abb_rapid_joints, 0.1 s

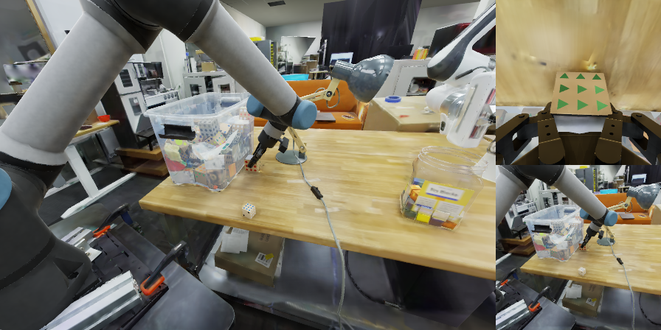R joints -202 -42 83 -108 -66 45, 661 -10 39, -17 51 -85, -95 -33 0, 46. Camera 69 -416 420, 71 52 -48, 56 -82 -6
MoveAbsJ [-201.6,-42.4,83.2,-108.3,-66.0,44.6], vmax, fine, tool0;
g_MoveTo 46.0;

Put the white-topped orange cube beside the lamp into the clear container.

MoveAbsJ [-202.0,-42.9,82.4,-106.9,-66.2,44.3], vmax, fine, tool0;
g_MoveTo 6.1;
